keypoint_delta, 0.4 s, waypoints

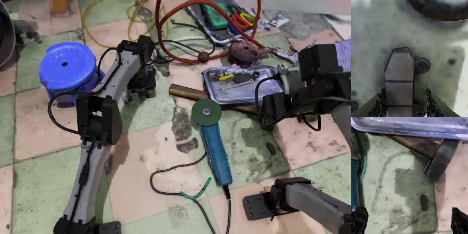R 284 564 322, -7 93 36, 98 1 17, 79. L -130 756 511, -3 100 9, 98 1 18, 38. Camera 772, 0 88 47, 100 1 0

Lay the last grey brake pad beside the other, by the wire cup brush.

R500500500495500499504501500 L500500500513501503487501497
